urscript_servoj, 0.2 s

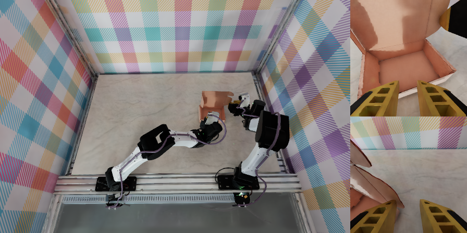R joints -18 104 38 39 -39 -8, 434 -336 83, 85 38 -36, 35 -92 -16, 30. L joints -66 140 94 15 -40 -21, 344 -206 50, 85 -33 -41, -37 -93 -1, 24. Camera -162 0 963, 50 0 -86, -1 -100 -1
servoj([-0.3114, 1.8239, 0.6681, 0.6880, -0.6818, -0.1372]) # right
rq_move(173) # right
servoj([-1.1536, 2.4428, 1.6326, 0.2593, -0.7034, -0.3725]) # left
rq_move(189) # left

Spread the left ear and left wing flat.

servoj([-0.3237, 1.8554, 0.7086, 0.6184, -0.7175, -0.1583]) # right
rq_move(174) # right
rq_move(187) # left
